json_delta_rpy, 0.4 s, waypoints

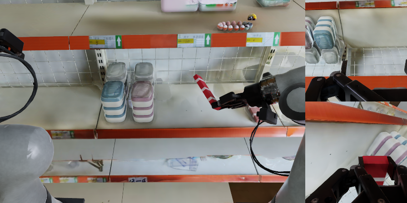R 391 -211 118, 23 77 -59, -44 62 65, 39. L 245 386 409, 49 -2 -87, 0 100 -2, 87. Camera -242 -8 706, 74 4 -67, 4 -100 -2

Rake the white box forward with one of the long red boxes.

{"right": {"position": {"x": -3.7, "y": 56.4, "z": 15.9}, "rotation": {"roll": 7.9, "pitch": 6.3, "yaw": -4.6}, "grip": 0.00}}
